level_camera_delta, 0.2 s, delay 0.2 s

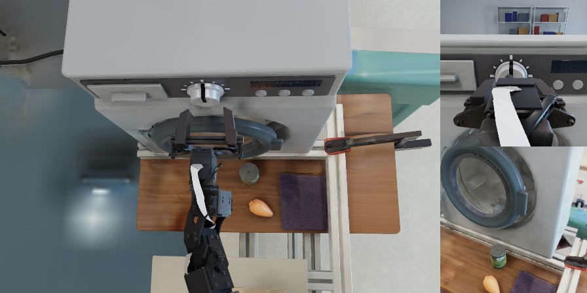R -71 513 152, 3 2 100, 100 0 -3, 47. Camera 927, -10 97 21, 99 10 0

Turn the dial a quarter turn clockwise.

R497499512501498500501
